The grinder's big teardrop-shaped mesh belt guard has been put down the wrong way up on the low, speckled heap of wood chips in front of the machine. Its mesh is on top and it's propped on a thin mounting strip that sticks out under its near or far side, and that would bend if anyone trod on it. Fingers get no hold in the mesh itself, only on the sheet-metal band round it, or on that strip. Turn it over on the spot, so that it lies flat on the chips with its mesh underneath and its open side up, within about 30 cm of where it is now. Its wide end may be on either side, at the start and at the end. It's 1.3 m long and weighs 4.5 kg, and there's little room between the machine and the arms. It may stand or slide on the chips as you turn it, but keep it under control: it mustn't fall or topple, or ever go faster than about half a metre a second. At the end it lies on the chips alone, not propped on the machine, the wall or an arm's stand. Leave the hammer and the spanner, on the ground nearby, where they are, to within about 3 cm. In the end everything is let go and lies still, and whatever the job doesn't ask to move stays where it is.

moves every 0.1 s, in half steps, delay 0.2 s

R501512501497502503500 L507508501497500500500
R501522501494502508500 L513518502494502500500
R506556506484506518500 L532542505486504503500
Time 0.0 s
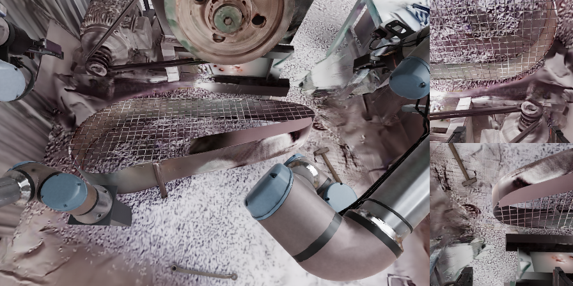C563 R624633385501588547400499504088 L370633392502587548400502502088

R507586507477510528500 L551566506479506504500
R511628509464518543500 L578600505469510508500
R515662507453524555500 L598626502460512511500
R520690503441530563500 L615646494455514517500
R524706499434536570500 L626660486450514521500
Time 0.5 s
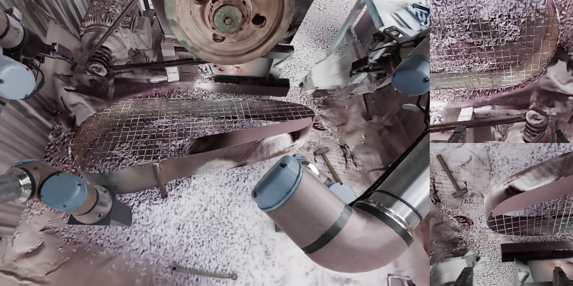C563 R625642385493592539401489508088 L376640393502591541400501504088

R530716490427542571500 L630666473449516525500
R536718485423546573500 L632668463450516529500
R541718476420550570500 L631668448452516533500
R546716472416552568500 L629668438453518538500
R550714465416552566500 L625666425456518543500
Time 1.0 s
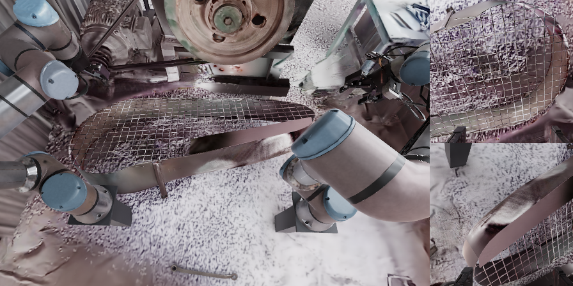C563 R629673385464593511414463535088 L395664391494598517401492513088

R551714461414552564500 L620664416457518548500
R551712455415552561500 L613660404461520552500
R550712451413550560500 L607658395465520556500
R544712445415550559500 L599656384471522562500
R539712442417548559500 L590654375477522565500
